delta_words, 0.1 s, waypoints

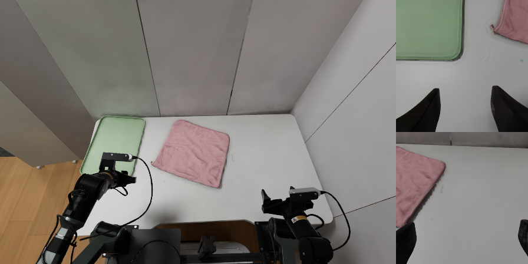R 303 724 224, -7 54 84, 99 -3 10, 100. L -284 740 284, -5 88 47, 100 7 -2, 50. Camera 981, 2 84 55, 100 -2 0

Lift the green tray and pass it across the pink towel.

L left 5 down 14 away 40 tipnear 4 ccw 3 tipleft 5 close 7
